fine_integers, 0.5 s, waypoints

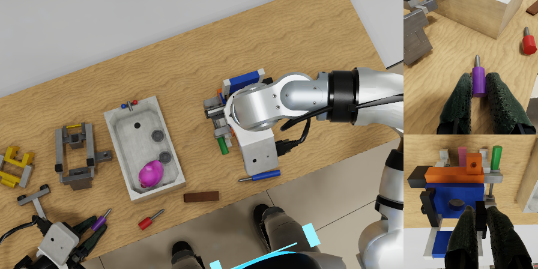R 284 -65 183, 25 -2 -97, 7 100 0, 10. L 226 223 44, 41 -76 -51, -88 -48 1, 12. Camera 85 78 951, 24 -10 -97, -38 -92 0
28360,-6521,18313,1063,28915,-89,961,22580,22338,4428,20297,-11948,11561,1230

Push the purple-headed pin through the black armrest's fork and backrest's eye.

28379,-6527,18323,1063,28921,-83,0,25490,15334,10950,16899,-16848,16625,0
